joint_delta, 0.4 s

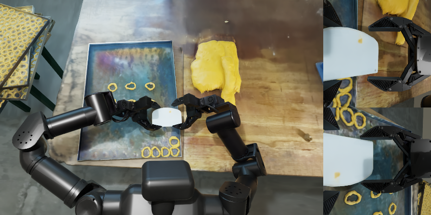R joints -36 -32 26 -121 3 54 89, 405 -28 132, -6 74 -67, 100 9 0, 103. L joints 73 121 70 -123 74 27 -23, 400 21 125, 9 -74 -67, -99 -11 -1, 95. Camera 37 13 1165, 37 1 -93, 5 -100 1

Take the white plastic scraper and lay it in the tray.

R478447460475446530520500 L499468493485481496485487
